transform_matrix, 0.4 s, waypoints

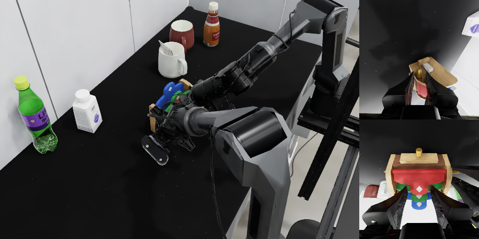R 335 -15 98, 66 -10 -75, 15 99 0, 51. L 337 71 60, 39 -45 -80, 86 -13 50, 24. Camera -2 635 787, 33 -61 -72, -88 -48 0
right matrix: -0.738 0.152 0.658 0.335 0.111 0.988 -0.105 -0.015 -0.666 -0.004 -0.746 0.098; gripper: 0.051
left matrix: 0.328 0.859 0.393 0.337 0.882 -0.128 -0.454 0.071 -0.340 0.496 -0.799 0.060; gripper: 0.024

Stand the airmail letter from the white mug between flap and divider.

right matrix: -0.738 0.152 0.658 0.329 0.111 0.988 -0.105 -0.014 -0.666 -0.004 -0.746 0.110; gripper: 0.062
left matrix: 0.337 0.857 0.390 0.323 0.880 -0.140 -0.453 0.093 -0.333 0.496 -0.802 0.086
